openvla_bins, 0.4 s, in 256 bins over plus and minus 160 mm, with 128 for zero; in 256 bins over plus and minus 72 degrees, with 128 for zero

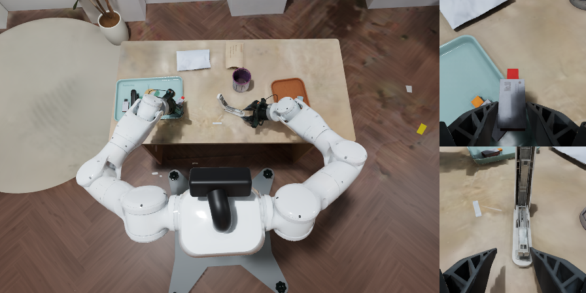R 121 -154 1246, -68 -5 73, 36 -89 27, 38. L -205 -201 1245, 31 -23 92, 85 51 -15, 30. Camera 1189, -1 -30 -95

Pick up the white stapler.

132 126 134 128 129 129 144 71 81 152 127 108 64 65
